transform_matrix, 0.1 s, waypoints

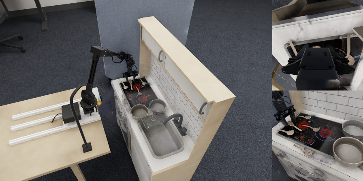R 297 169 18, -3 -25 -97, 99 -15 1, 42. Camera 11 -735 864, 24 67 -71, 94 -34 0
matrix: 0.145 0.989 -0.027 0.297 0.958 -0.147 -0.247 0.169 -0.248 0.010 -0.969 0.018; gripper: 0.042

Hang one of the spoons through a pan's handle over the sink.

matrix: 0.171 0.985 -0.037 0.295 0.951 -0.175 -0.254 0.167 -0.257 0.008 -0.966 0.016
